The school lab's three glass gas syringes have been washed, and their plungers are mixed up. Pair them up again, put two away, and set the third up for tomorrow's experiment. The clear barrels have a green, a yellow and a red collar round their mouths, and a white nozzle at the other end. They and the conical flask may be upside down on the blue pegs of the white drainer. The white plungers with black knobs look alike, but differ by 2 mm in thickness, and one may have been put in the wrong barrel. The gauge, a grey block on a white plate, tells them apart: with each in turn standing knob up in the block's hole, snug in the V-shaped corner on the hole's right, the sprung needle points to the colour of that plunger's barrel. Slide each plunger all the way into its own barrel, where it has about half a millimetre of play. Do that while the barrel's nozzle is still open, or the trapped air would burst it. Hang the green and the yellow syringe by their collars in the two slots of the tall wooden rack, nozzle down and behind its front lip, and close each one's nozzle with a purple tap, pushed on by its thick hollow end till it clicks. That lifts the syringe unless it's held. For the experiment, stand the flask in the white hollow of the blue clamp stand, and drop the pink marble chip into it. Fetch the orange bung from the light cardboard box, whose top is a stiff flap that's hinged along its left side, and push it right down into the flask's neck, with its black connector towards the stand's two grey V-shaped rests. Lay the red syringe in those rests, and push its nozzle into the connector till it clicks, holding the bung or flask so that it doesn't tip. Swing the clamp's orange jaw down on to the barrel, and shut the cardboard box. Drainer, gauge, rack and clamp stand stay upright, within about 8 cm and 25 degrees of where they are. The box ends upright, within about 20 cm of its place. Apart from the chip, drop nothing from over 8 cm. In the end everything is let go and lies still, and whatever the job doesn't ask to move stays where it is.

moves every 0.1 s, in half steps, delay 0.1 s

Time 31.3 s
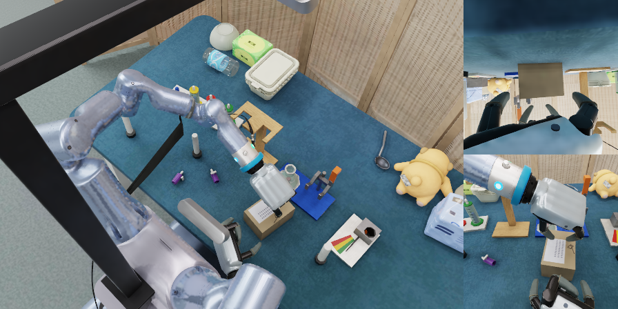C560 R509786353563537568428495569092e541728266 L527777369506600505561500421028e439704411

R507506512498498494500
R507506512499498493500
R507506512499498493500
R505504509
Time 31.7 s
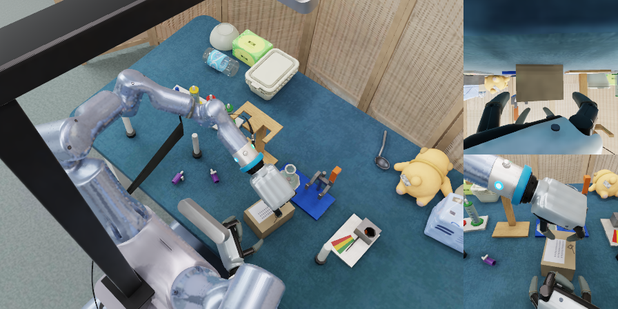C560 R510787355563535569427499568092e542728267 L527776369507600505561499421028e439704411

R501500504
hold
hold
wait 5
R506508508 L501514502500500500540
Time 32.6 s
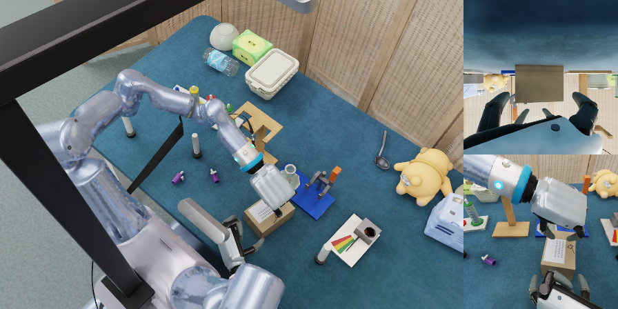C560 R511788356564534569426500568092e542728268 L527776369507600505561499421028e439704411

R513514513 L503524503500500500540
R510510510 L499520496498500501540
R509502508 L498514494500500500532
R512500508 L500514497500502500518
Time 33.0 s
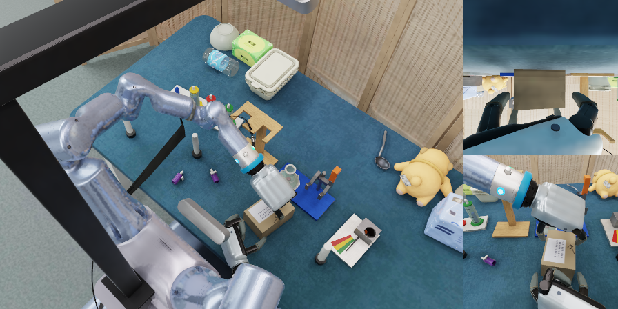C560 R513790358564534569426500568092e542728270 L528779370507600505561500421081e440706410

R515500509 L499516498500500500507
R513500507 L499514496
R513500507 L499514496
R513500507 L500514497
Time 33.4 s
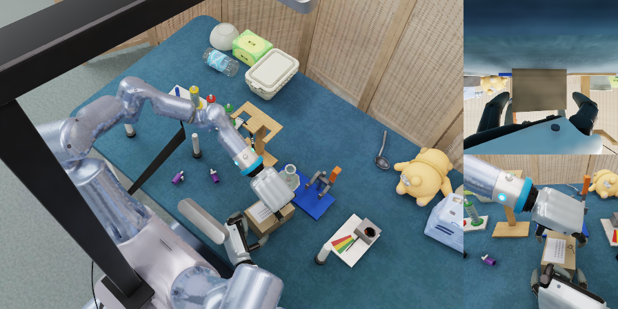C560 R514790360563534569426500568092e542728271 L528782370508600506561500421091e440708409

R512500506 L499512496
R507500502 L499506496
R504500499 L499502496
L497502497
